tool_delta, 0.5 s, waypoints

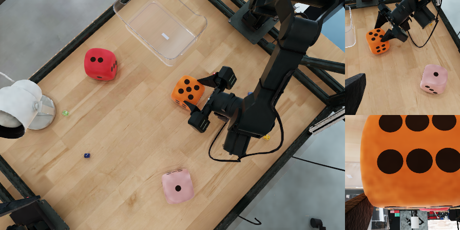R 58 626 161, -68 59 44, -54 0 -84, 69. L -173 316 -108, 67 62 41, 52 0 -86, 80. Camera 705, 0 99 15, 100 0 0

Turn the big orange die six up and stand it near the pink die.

R484513487496516538489 L500500500500501500500
